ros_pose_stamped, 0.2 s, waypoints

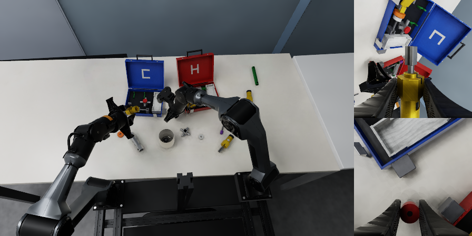R 340 11 38, 14 19 -97, 76 -65 -2, 24. L 269 188 196, 74 -34 -58, 67 39 63, 32. Camera -153 26 922, 47 -3 -88, -5 -100 0
right_pose: {position: {x: 0.3396, y: 0.0112, z: 0.0377}, orientation: {x: -0.903, y: -0.413, z: -0.106, w: 0.057}}
right_gripper: {position: 0.0238}
left_pose: {position: {x: 0.2687, y: 0.1876, z: 0.1960}, orientation: {x: 0.543, y: 0.704, z: 0.103, w: 0.446}}
left_gripper: {position: 0.0325}

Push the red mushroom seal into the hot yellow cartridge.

right_pose: {position: {x: 0.3348, y: 0.0109, z: 0.1114}, orientation: {x: -0.881, y: -0.426, z: -0.159, w: 0.133}}
right_gripper: {position: 0.0090}
left_pose: {position: {x: 0.2883, y: 0.1280, z: 0.1776}, orientation: {x: 0.583, y: 0.721, z: -0.027, w: 0.373}}
left_gripper: {position: 0.0185}
